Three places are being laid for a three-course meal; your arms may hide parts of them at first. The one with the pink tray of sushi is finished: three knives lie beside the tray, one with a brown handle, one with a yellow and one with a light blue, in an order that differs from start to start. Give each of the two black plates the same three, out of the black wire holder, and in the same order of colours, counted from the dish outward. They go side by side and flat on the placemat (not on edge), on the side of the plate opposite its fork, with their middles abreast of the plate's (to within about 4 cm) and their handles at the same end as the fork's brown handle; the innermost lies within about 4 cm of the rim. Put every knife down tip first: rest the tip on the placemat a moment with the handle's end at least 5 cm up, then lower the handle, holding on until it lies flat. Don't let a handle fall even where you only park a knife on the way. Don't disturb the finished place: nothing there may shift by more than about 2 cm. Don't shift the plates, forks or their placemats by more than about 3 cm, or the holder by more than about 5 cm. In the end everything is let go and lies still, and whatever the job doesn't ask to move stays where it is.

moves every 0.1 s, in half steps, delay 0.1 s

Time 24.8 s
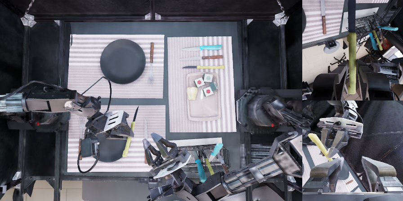C586 R503638232435505576443562447044 L483657225551567446585452520012

R651516443432494505500 L503628418524528565490
R647522444427498503500 L501632437530520561490
R642526448422502499500 L500634454534514558490
R633532451423512493500 L501616478526508540490
R624536456424518489500 L501596494517504525490
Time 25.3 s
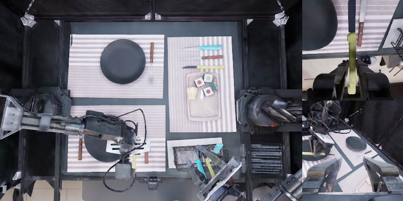C586 R535641222435544563438518423044 L483688210504590458600495500013

R608540462428528484500 L505564504507500509490
R597540463432536481500 L506546507
R577540468440544476500 L506530507
R565538471446550474500 L500526509
R549540478455558472500 L494520508
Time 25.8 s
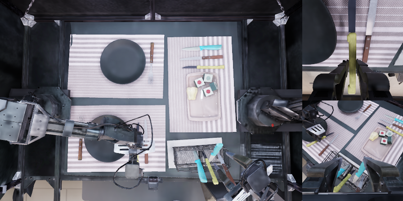C586 R556649216460579547417491445044 L485700210500592461600500500013

R536540487461566470500 L494516508
R523546492471562472500 L494506508
R512550497477556473500 L492506508
R504552500486536481500 L494502508
R500554504493520486500 L493502510
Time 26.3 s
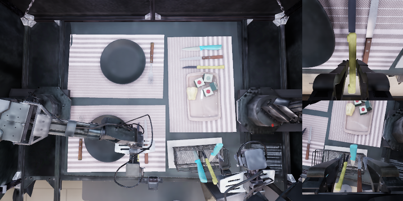C586 R562655216492592538401497486044 L485701209500592460600500500013

R499546502500506491500 L493500510
R500536500503502493500 L493500510
R502524496 L496498509
R502520496 L499496508
R500518496 L501492507
